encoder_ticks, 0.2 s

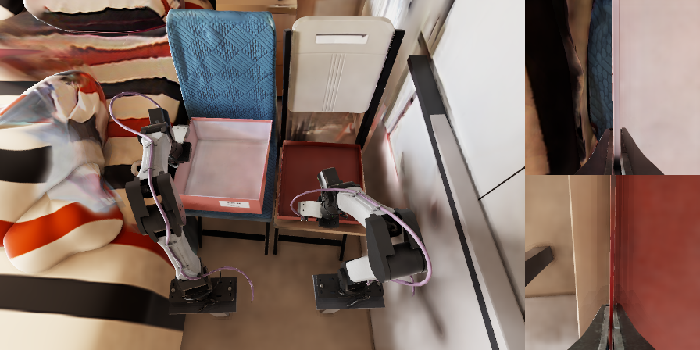R joints 12 82 38 -40 -4 -72, 220 -173 34, 10 9 -99, 99 -10 9, 2. L joints 13 108 90 -53 7 19, 424 308 147, 35 -5 -94, -12 -99 1, 3. Camera -157 22 976, 51 1 -86, -3 -100 -2
2181,2978,2479,1596,2004,1225,2,2198,3273,3073,1443,2130,2261,3

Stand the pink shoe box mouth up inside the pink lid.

2186,2989,2478,1565,2009,1230,0,2198,3273,3074,1442,2130,2259,0
